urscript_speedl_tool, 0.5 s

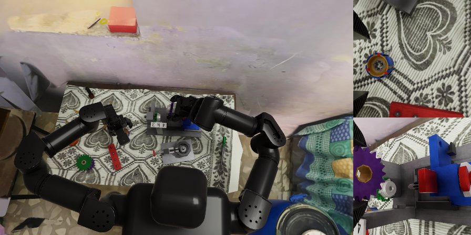R -23 1058 397, -54 81 22, -20 14 -97, 77. L -275 1158 313, 0 100 0, -89 0 -46, 75. Camera 1243, 1 95 32, 100 -1 0

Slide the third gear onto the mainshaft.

speedl(in_tool([0.057, 0.046, 0.134, 0.03, 0.04, -0.28]), a=5) # right
rq_move(159) # right
speedl(in_tool([0.000, 0.000, 0.000, 0.00, 0.00, 0.00]), a=5) # left
rq_move(52) # left
